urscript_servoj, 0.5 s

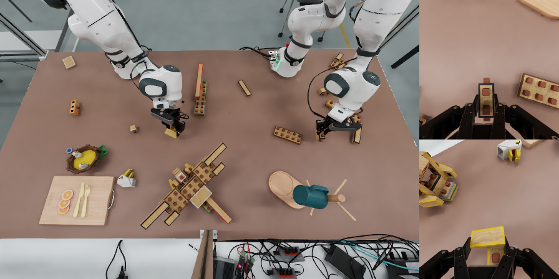R joints 25 22 15 -128 -68 149 129, 471 -189 72, 46 -14 -88, -48 -87 -11, 64. L joints 6 10 2 -151 -23 174 35, 475 626 68, 24 -1 -97, -8 -100 -1, 32. Camera 827 28 939, -34 -2 -94, 0 100 -2
servoj([0.4444, 0.3809, 0.2576, -2.2336, -1.1893, 2.5965, 2.2571]) # right
rq_move(73) # right
servoj([0.0998, 0.1660, 0.0433, -2.6316, -0.3947, 3.0456, 0.6131]) # left
rq_move(165) # left

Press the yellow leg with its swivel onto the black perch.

servoj([0.3363, 0.1716, 0.2989, -2.4113, -0.9637, 2.7707, 2.1873]) # right
rq_move(189) # right
servoj([-0.0084, -0.0569, 0.0353, -2.7621, -0.1577, 2.9351, 0.4285]) # left
rq_move(255) # left
